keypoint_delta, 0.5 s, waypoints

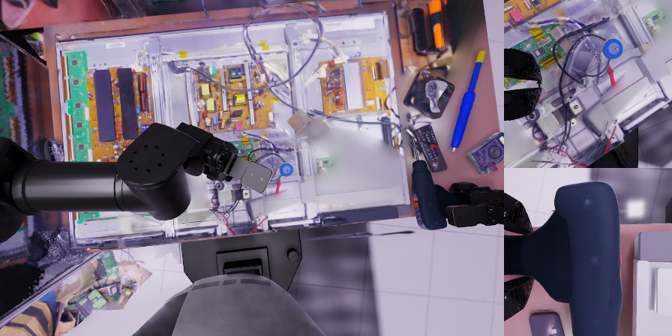R 627 760 -78, 14 99 2, -15 0 99, 54. L -35 671 12, 20 97 -15, -45 -4 -89, 8. Camera 760, 2 100 3, 100 -2 0

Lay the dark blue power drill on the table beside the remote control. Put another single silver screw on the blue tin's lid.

R500517503493500541505500461 L600530518536492507534486489
